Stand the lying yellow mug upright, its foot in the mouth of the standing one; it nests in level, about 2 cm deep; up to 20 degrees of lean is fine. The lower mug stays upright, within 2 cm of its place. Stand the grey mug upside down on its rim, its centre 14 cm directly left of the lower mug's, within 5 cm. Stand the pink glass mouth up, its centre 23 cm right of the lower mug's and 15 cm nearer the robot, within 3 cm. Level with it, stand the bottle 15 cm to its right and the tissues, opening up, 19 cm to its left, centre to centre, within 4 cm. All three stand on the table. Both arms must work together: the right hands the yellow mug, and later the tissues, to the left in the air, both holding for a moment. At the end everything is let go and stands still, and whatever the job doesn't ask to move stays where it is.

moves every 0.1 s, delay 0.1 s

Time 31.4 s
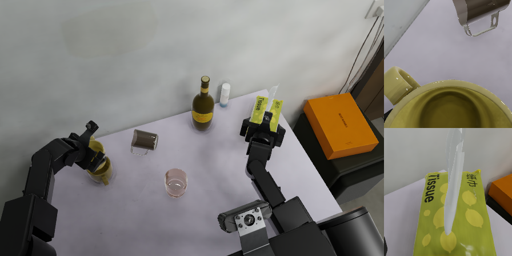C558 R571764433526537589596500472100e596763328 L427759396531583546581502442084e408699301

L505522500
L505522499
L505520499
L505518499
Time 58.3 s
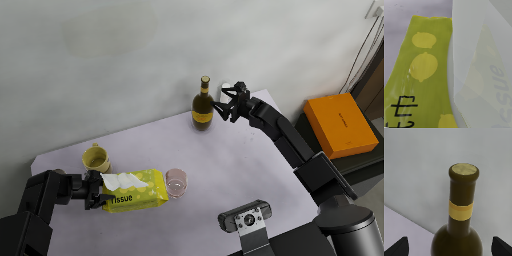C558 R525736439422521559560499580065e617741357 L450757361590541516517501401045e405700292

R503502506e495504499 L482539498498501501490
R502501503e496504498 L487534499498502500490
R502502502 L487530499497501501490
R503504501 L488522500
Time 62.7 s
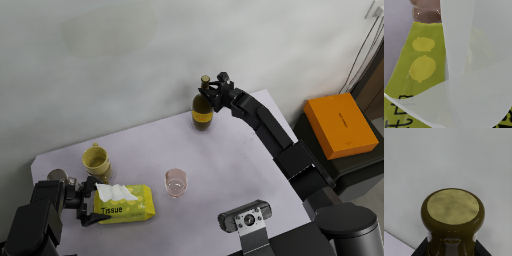C558 R514739452424521562563500578030e602739366 L440779360588545510514495401100e412704306

R501500501500500500471 L477455501
R501497501500500500471 L475459499
R501494501 L475463498
R501487501 L481473498
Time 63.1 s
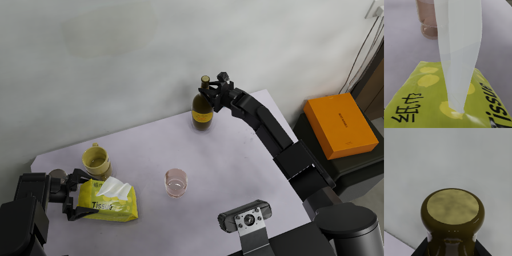C558 R513739452424521562563500578030e602739366 L432764360589544511515496401100e408694303

R501480501 L487480499
R501472498 L493487499
R499464495502500502490 L494490499
R500460487504499503490 L495490500e499488501
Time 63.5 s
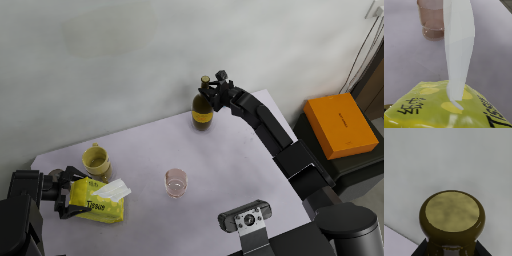C558 R514740451426528561564500577030e602739366 L428760360589544511514496401100e407691303

R502456479506498505490 L496491500e499488501
R505456467507498506490 L494491500
R507457461507499506490 L496492500
R509459455507498506490 L498492501
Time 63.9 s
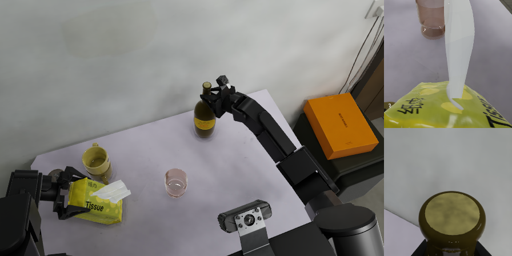C558 R515739442427532561564501577030e606742361 L428760359589545511514496401100e407689303

R509460453507498505490 L499494501
R510462452507498505490e514516472 L501496502
R510463451508498505490e513515471
R511464453508500505490
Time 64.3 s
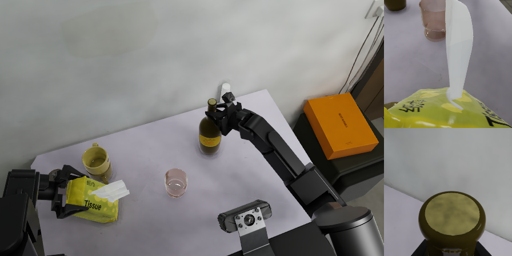C558 R520739425427534559564502577030e612748350 L427758360589545512515497401100e406688303

R509465451507499505490 Le502495505
R510467451507498505490 Le502494505
R511467451508499505490 L499502499
R511469459508500504490
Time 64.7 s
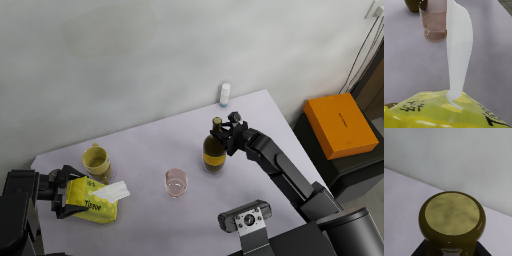C558 R523739406427535559564503577030e617753338 L427757360589544512515497401100e407686303

R509470464507499504490 L501502500
R506470475507499504490
R505470482507499504490
R503470492507499505490
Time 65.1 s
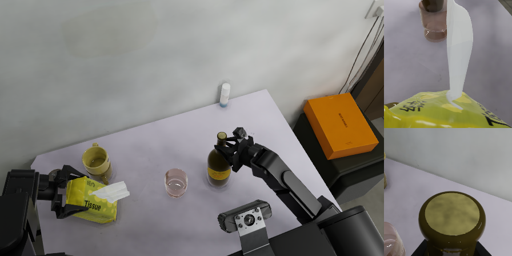C558 R526739395427536559564502577030e621755329 L427758360589545512515497401100e407686303

R502470495507499505490
R502471498507500505490
R502471498507500505490
R502471497507499505490
R502471497507499505490
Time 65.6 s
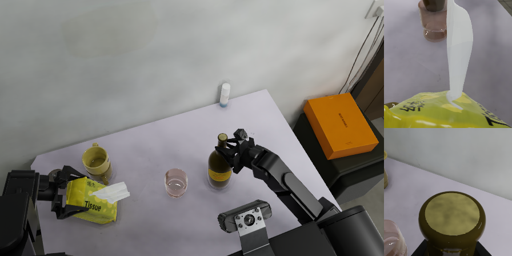C558 R526738394427535559564502577030e621755329 L427758359589544512515497401100e407686303

R501476499506500504490
R500486500504500502490
R499493501
R500495501
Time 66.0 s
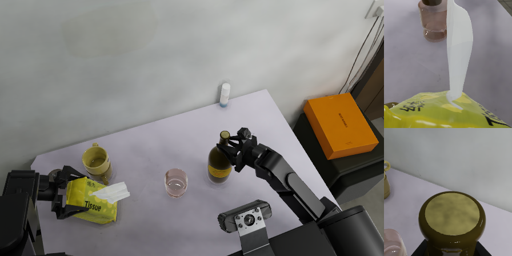C558 R527733393426530560563501577030e622755329 L427758359589544512515497401100e407686303

R500496501
R500497500
R500498500
hold
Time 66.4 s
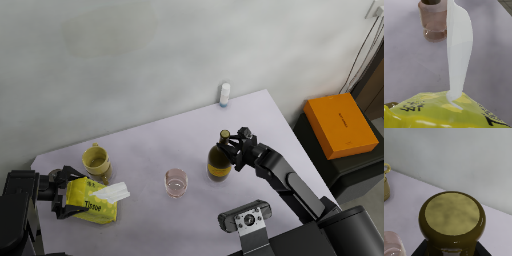C558 R526732393426529561563500577030e621755329 L427758359589544512515497401100e407686303

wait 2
R500502500 L497500500500499500500
R500505500 L493502499500497500500
R501511500 L486506495500494500500
R503518499 L478510491499491501500
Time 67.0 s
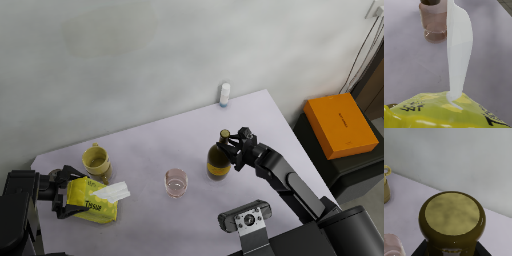C558 R526731393425527561563500578030e622755329 L427758360589544513516498401100e407686303

R504524499497501499490 L471515486499488501500
R504527499496501498490 L467517482499487501500
R502523500497501498490 L469521478498487501500
R502519500 L472521479498487501500
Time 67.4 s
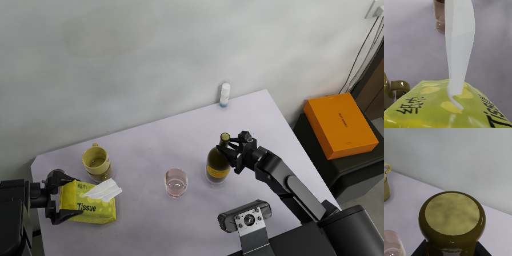C558 R527735393425526561563500577030e623755326 L420761357587543524527498404100e405689299

R501516499 L476522478498487500500
R501515498497500499490 L476523477498487500500
R500513498 L478524476498488501500
R500511498 L480523477499488501500
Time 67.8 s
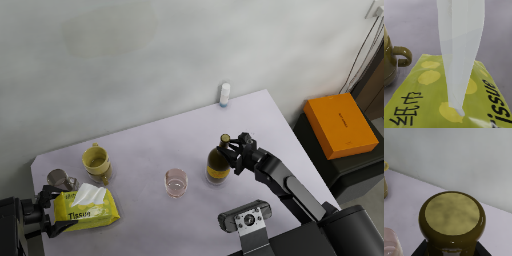C558 R527737393426526561564500577030e623755325 L414768353583543535540497408100e404693294

R500510498498500498540 L484520479499489501500
R501510498498500498540 L486519480498491501500
R501514498497500498536 L489515483499493500500
R501527499494500496515 L489513486500493500500
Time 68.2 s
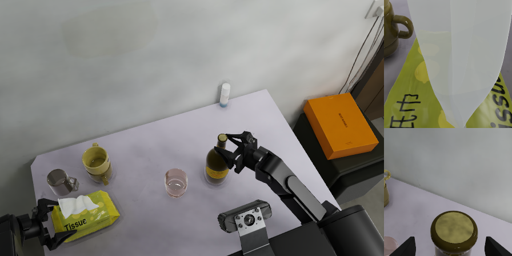C558 R527733393425521562563499577054e623755326 L411776347578544544551497414100e403697288

R503523497494500496500 L489510487499494501500
R506514495496500497500 L489507487498495501500
R511500491498500499531 L490502490499496501500
R515494487499500499531 L491502491499497501500
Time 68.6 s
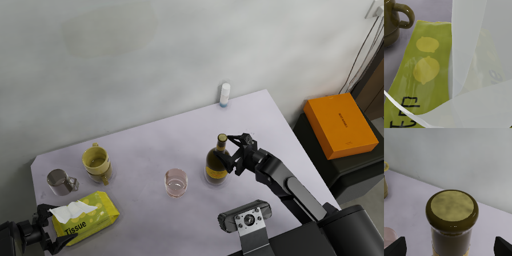C558 R528737392426526561564500577075e624755324 L410780345576543549555497417100e403699286

R519483483500500500518 L492502491
R520478481 L493502491
R518476483 L493502491
R515479486 L493502492
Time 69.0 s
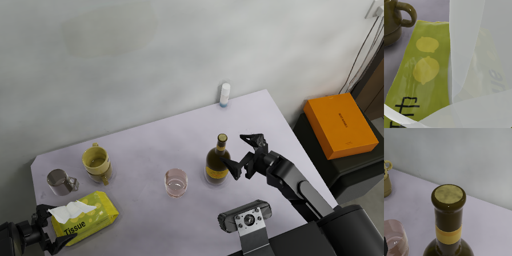C558 R535731387426527562564500577099e630753321 L410780345575544549556497417100e403699286

R510485490 L494502493
R506490494 L497501496
R502496496 L498501498
R501499498 L498500498
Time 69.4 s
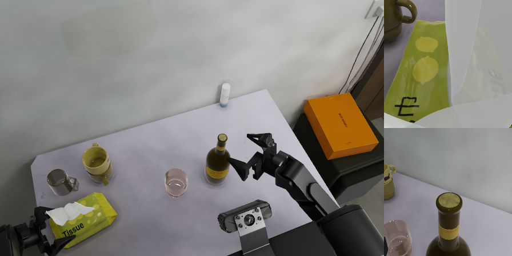C558 R538725384426526562564500577099e633751321 L408780343575544550557497418100e403699285

hold
hold
hold
hold
hold
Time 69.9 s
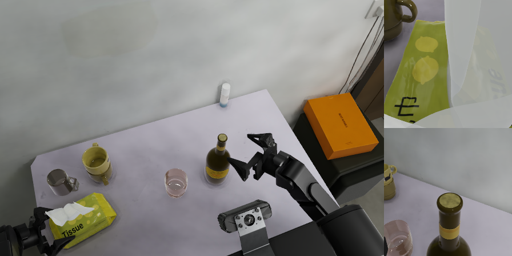C558 R538725384426526562564500577099e633751321 L408780343574544550557496418100e403699284

hold
L500500500500500500460
L500500500500500500460
L500500501500500500460
L501499501501500500460
